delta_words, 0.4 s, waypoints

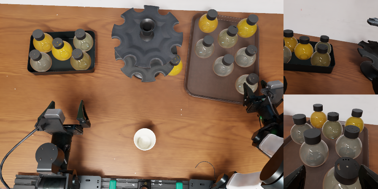R 407 769 305, -14 22 97, 99 -1 15, 60. L -220 712 213, 3 8 100, 99 -16 -1, 93. Camera 905, 2 94 33, 100 -2 0

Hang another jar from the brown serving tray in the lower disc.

R right 15 down 8 near 11 tipnear 1 cw 5 tipleft 1 L right 0
